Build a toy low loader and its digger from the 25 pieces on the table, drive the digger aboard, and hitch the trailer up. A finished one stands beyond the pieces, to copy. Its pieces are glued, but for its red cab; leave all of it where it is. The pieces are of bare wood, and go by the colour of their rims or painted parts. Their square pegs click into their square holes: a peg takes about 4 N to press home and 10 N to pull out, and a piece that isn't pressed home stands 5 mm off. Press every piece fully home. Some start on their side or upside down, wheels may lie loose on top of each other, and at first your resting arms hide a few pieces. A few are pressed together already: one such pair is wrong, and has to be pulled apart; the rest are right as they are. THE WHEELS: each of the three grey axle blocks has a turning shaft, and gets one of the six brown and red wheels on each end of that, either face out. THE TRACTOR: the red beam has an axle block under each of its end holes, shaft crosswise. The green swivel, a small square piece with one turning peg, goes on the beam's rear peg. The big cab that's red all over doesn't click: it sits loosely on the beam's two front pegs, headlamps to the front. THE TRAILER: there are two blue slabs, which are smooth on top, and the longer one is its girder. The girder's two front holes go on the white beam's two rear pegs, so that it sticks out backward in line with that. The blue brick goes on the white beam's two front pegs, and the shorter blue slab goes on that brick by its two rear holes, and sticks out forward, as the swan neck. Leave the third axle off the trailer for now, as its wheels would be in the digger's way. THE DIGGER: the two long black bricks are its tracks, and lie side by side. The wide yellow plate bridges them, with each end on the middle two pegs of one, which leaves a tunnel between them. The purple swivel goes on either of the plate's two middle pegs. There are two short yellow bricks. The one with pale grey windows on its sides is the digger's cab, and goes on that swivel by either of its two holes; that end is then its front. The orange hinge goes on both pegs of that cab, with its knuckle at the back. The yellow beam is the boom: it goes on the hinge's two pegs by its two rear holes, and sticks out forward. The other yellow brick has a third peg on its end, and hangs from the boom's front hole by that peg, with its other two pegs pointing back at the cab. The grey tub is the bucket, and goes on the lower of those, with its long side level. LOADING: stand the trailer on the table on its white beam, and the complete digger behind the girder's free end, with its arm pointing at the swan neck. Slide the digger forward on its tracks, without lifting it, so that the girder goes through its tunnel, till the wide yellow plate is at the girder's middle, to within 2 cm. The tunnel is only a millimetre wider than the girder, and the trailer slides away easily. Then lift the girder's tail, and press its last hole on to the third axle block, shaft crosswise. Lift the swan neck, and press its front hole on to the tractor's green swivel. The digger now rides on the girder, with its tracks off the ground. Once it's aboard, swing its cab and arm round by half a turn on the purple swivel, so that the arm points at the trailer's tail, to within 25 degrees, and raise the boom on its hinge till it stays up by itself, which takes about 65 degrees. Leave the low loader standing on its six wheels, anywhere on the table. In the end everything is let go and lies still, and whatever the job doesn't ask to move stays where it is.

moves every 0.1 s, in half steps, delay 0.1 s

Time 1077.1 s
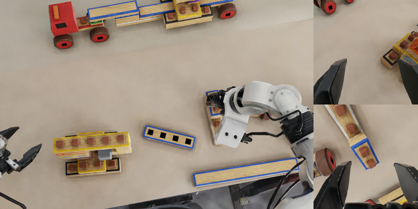C572 R537710320480595525405475517055e571663275 L432705302551551570581499442062e427658233

R508512501503466472500
R508512503505464470500
R506514503505466472500
R506512505505470474500
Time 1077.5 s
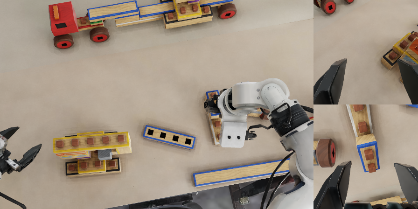C572 R538713319491597524400492495055e568663278 L432705302551551570581499442062e427658233

R506510503504478482500
R504502504503488490500
R502498504502496496500
R498496504
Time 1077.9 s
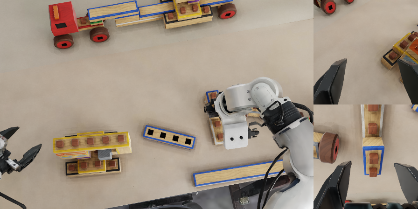C572 R539715319496597525401500485055e566664280 L432705302551551570581499442062e427658233

R498494504
R498494504
R498494504
R498494504
R498494504
R498494504
R498496502
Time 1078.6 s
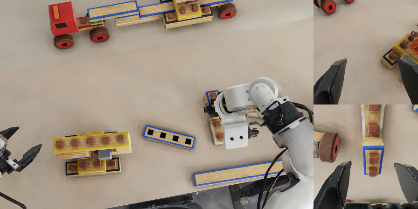C572 R539714319496597526401500484055e566664280 L432705302551551570581499442062e427658233

hold
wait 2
R498516504
R495532507
R499542510502498500500
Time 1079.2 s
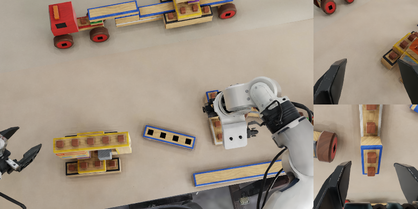C572 R538717319495597525401500484055e565665280 L432705302551551570581499442062e427658233

R501540512
R503536510
R501534508
R503526506
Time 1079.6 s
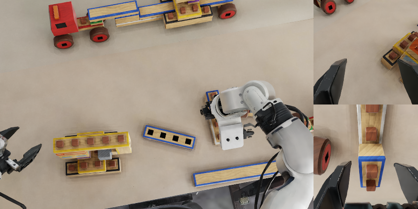C572 R538723321495597525401499483055e564668281 L432705302551551570581499442062e427658233

R501518506
R502510504502502500460
R502506502500502500460
R502504500500500500460
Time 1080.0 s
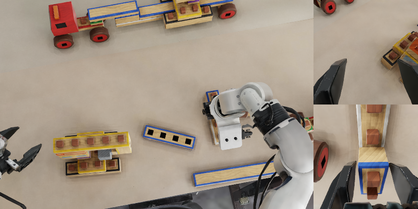C572 R538725321495596526401499483031e564669281 L432705302551551570581499442062e427658233

R502502500500500498470
R502502500500500498470
R502502500500500498470
R500494500
R500486500
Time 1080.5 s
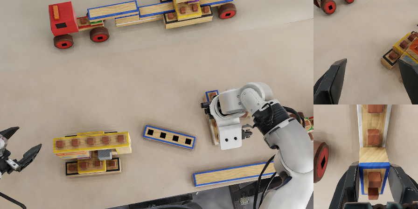C572 R538725321495596526401500483031e564668281 L432705302551551570581499442062e427658233

R500462500
R502440500
R504454498
R502482496
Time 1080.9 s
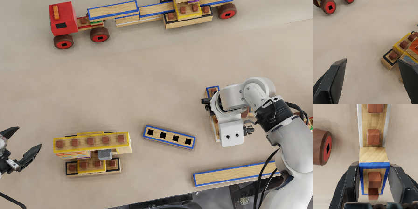C572 R537717322495596527401500483031e564666281 L432705302551551570581499442062e427658233

R502498496
hold
hold
hold
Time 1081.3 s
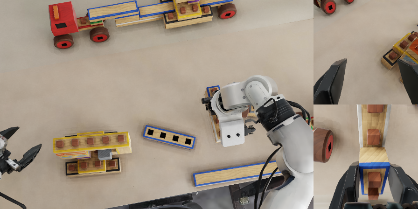C572 R537717321495597526401499483031e564665281 L432705302551551570581499442062e427658233

hold
hold
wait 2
R505478494500516500490
R509456489500532502490
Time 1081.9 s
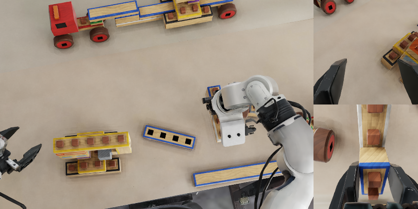C572 R539716321497596526401501486031e565664280 L432705302551551570581499442062e427658233

R508450481500542504490
R505460476498542504490
R503470476496542502490
R502474478498542502490
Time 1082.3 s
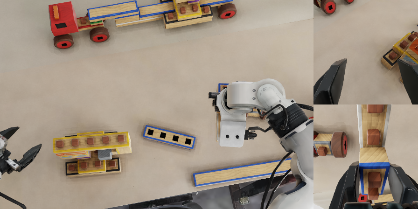C572 R541707319503596527401500512031e569660277 L432705302551551570581499442062e427658233

R506480479498544502490
R508484479498544502490
R508490479498544502490
R508492481500546502490e508478487
